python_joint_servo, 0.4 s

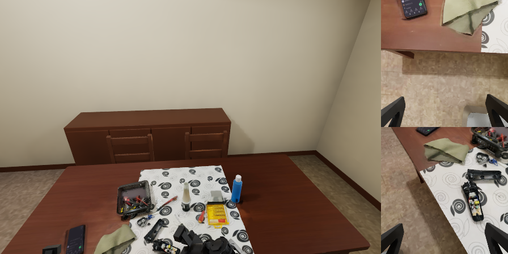R joints -13 -14 37 90 2 -35 35, 551 107 229, 35 71 -61, 90 -44 0, 89. L joints -22 46 7 -107 66 52 -25, 457 484 230, 49 7 -87, 14 -99 -1, 89. Torso joints -41. Base. Head 0 27. Camera 146 61 955, 89 0 -45, 0 -100 0
right.servo_j([-0.225, -0.243, 0.643, 1.563, 0.041, -0.603, 0.614])
right.gripper.move(0.089)
left.servo_j([-0.388, 0.798, 0.118, -1.861, 1.147, 0.905, -0.430])
left.gripper.move(0.089)
torso.move(-0.041)
base.move(0.000, 0.000, 0.000)
head.move(0.000, 0.466)

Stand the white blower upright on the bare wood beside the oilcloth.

base.move(0.018, 0.009, -0.019)
